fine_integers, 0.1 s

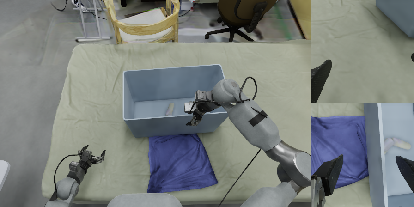R 508 -165 377, 9 37 -93, 100 0 9, 75. L 427 329 156, 80 -21 -56, -27 -96 -2, 100. Camera 66 -30 1352, 47 2 -88, 0 -100 -2
50843,-16489,37733,-20316,-20692,-4897,7472,42750,32921,15572,26552,-3898,14139,10040

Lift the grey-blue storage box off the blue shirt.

51725,-16120,37421,-20009,-21051,-4553,7394,42750,32921,15573,26552,-3898,14139,10040
